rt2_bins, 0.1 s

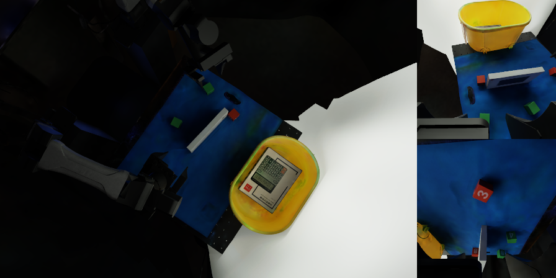R 418 -81 117, 2 37 -93, -100 5 0, 74. L 360 187 142, 70 -28 -66, -32 -95 7, 69. Camera 517 -55 1066, -6 9 -99, 83 56 0

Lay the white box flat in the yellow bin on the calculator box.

0 128 128 128 128 128 128 1 127 129 123 130 131 127 15
